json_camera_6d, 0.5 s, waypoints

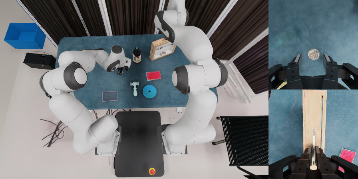R 242 -393 1062, 2 33 94, 40 87 -31, 6. L -112 -158 1218, -1 30 95, -19 94 -30, 40. Camera 1136, -1 -30 -95
{"right": {"position": [0.242, -0.393, 1.062], "rotation": [0.918, -0.380, 0.113, 0.396, 0.865, -0.307], "gripper": 0.006}, "left": {"position": [-0.112, -0.158, 1.218], "rotation": [0.981, 0.185, -0.053, -0.192, 0.935, -0.297], "gripper": 0.040}}

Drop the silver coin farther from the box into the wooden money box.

{"right": {"position": [0.243, -0.393, 1.065], "rotation": [0.919, -0.378, 0.109, 0.393, 0.873, -0.288], "gripper": 0.006}, "left": {"position": [-0.110, -0.153, 1.227], "rotation": [0.982, 0.176, -0.063, -0.187, 0.936, -0.298], "gripper": 0.040}}
